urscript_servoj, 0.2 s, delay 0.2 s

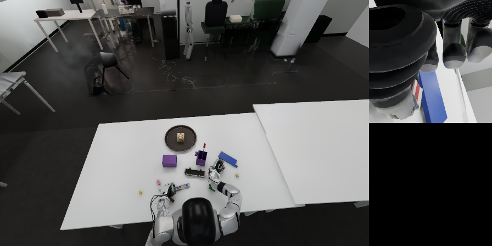R joints -39 -37 81 25 -91 47 60, 360 -245 21, 0 -86 -51, -100 -1 1, 18, tips -6 -84 130, -7 -115 130, 4 -79 86, 19 -84 84, 33 -87 74. L joints 25 23 -22 -36 49 33 -20, 229 108 18, 16 -56 -81, 97 23 3, 18, tips -10 82 132, -13 113 133, -1 79 85, 14 83 83, 28 83 77. Camera -73 42 1062, 64 -2 -77, -6 -100 -2
servoj([-0.6882, -0.6402, 1.4114, 0.4393, -1.5932, 0.8117, 1.0456]) # right
rq_move(202) # right
set_thumb([-0.006, -0.084, 0.130]) # right
set_index([-0.007, -0.115, 0.130]) # right
set_middle([0.004, -0.079, 0.086]) # right
set_ring([0.019, -0.084, 0.084]) # right
set_little([0.033, -0.087, 0.074]) # right
servoj([0.4449, 0.4090, -0.3812, -0.6330, 0.8566, 0.5789, -0.3528]) # left
rq_move(200) # left
set_thumb([-0.010, 0.082, 0.132]) # left
set_index([-0.013, 0.113, 0.133]) # left
set_middle([-0.001, 0.079, 0.085]) # left
set_ring([0.014, 0.083, 0.083]) # left
set_little([0.028, 0.083, 0.077]) # left

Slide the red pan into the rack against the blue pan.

servoj([-0.6981, -0.6413, 1.4168, 0.4394, -1.5991, 0.8219, 1.0473]) # right
rq_move(255) # right
rq_move(255) # left
set_thumb([-0.010, 0.081, 0.133]) # left
set_index([-0.013, 0.112, 0.133]) # left
